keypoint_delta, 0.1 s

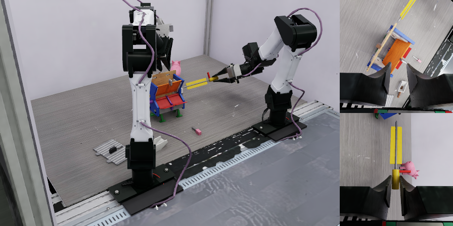R 199 645 1409, -96 29 -2, -27 -87 40, 16. L -17 530 1260, 43 78 45, 87 -23 -43, 35. Camera 745, 0 50 86, 100 0 0

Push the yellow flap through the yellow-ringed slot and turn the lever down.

R485500492493478493502505480 L500500500504499498496501502
